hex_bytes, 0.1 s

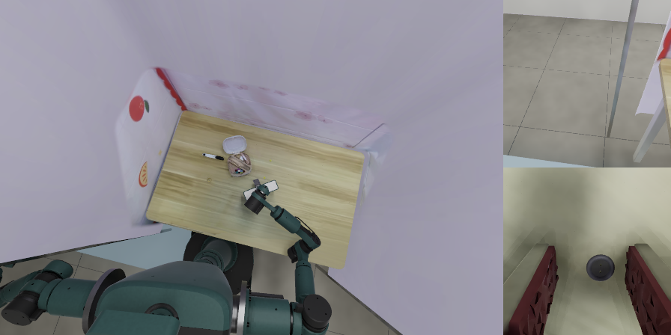R 33 1164 115, -4 99 10, 93 0 36, 27. L -674 825 127, 9 38 92, 100 -1 -9, 86. Camera 1177, 0 98 20, 100 0 0

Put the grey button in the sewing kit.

8027FA80680580380AE60800800800800800800000
